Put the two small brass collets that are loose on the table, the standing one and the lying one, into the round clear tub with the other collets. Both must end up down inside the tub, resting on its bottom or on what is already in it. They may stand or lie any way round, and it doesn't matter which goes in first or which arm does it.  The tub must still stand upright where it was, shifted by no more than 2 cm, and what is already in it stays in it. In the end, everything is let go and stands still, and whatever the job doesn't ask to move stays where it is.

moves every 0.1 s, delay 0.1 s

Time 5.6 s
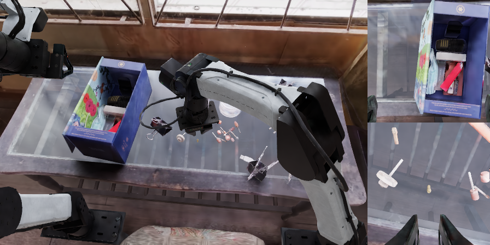C560 R506671334501600499598500519021 L425610345505588547599500489098

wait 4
R500505500
R501511500
R501520500
R502527499
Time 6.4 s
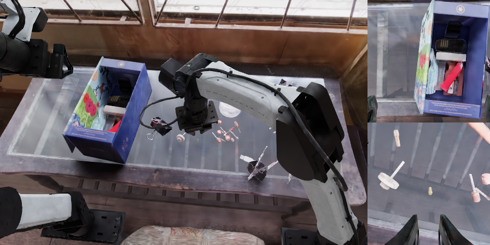C560 R506672335500600499598500519021 L425610345505588547599500489098

R501522500
R500521501
R499519502
R500520501
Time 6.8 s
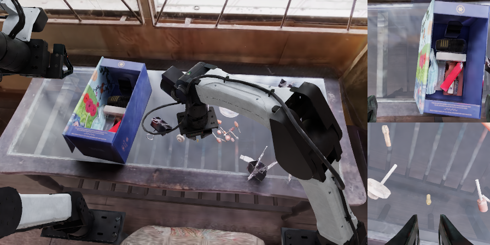C560 R506678334501600498598499519021 L425610345505588547599500489098

R500515501
R500514501
R501512500
R501514499
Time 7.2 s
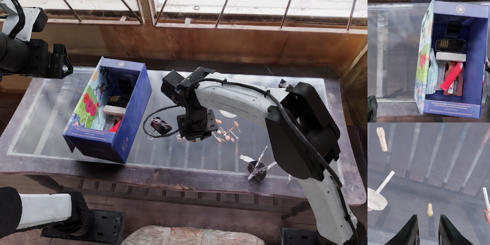C560 R506682334500600499598500519021 L425610345505588547599500489098

R502514499
R501513500
R502513499
R502511499
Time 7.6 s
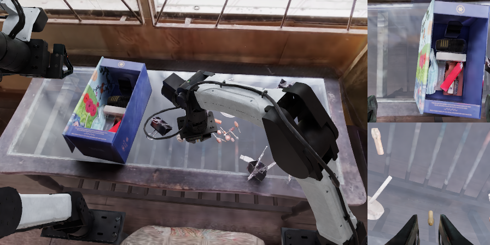C560 R506684335500600499598500519021 L425610345505588547599500489098

R503509499
R502507499
R502506499
R503506498
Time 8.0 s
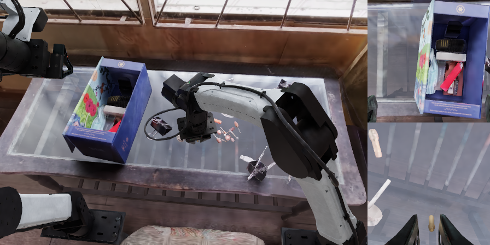C560 R506685335500600499598500519021 L425610345505588547599500489098

R503506498
R503505498500499500495
R501502500500499500495
R500500501500499500491
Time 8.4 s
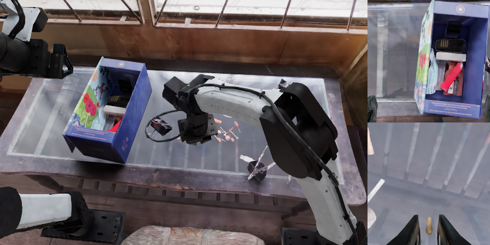C560 R506687334501600499598500519018 L425610345505588547599500489098

R500500501500500501492
R501500500500500500494
R501500500500500500495
R501500500500499500495
